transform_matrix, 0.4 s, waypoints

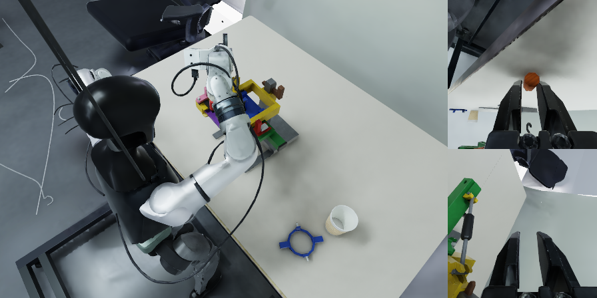R 365 118 322, 59 66 -47, 28 37 88, 16. L 169 371 17, 42 -45 -79, 73 68 1, 14. Camera -35 -357 824, 34 40 -85, 76 -65 0
right matrix: -0.759 0.283 0.586 0.365 0.650 0.371 0.663 0.118 -0.029 0.885 -0.466 0.322; gripper: 0.016
left matrix: -0.534 0.734 0.420 0.169 0.584 0.679 -0.445 0.371 -0.612 0.007 -0.791 0.017; gripper: 0.014

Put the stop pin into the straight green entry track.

right matrix: -0.759 0.284 0.586 0.365 0.650 0.371 0.663 0.118 -0.029 0.884 -0.466 0.322
left matrix: -0.533 0.732 0.424 0.169 0.585 0.681 -0.440 0.371 -0.611 0.013 -0.792 0.021; gripper: 0.000
